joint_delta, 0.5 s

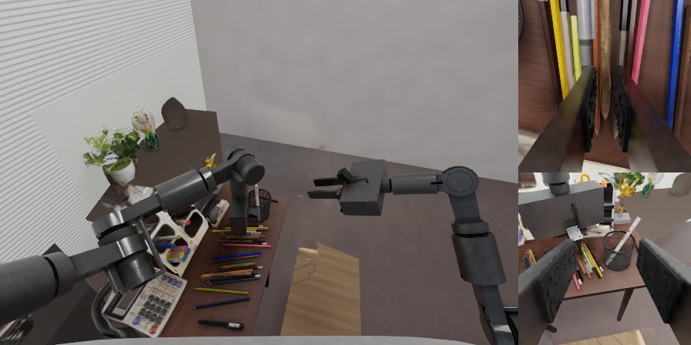R joints 136 -69 -99 -90 74 83 -36, 552 -165 259, 41 79 -46, 89 -45 0, 45. L joints -139 -111 147 -49 -31 92 35, 566 52 48, 0 -1 -100, -100 1 0, 11. Torso joints 177. Base. Camera 57 0 746, 76 -1 -65, -1 -100 0

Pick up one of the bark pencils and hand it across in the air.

R500500500500500500500499 L510495505525507478507499
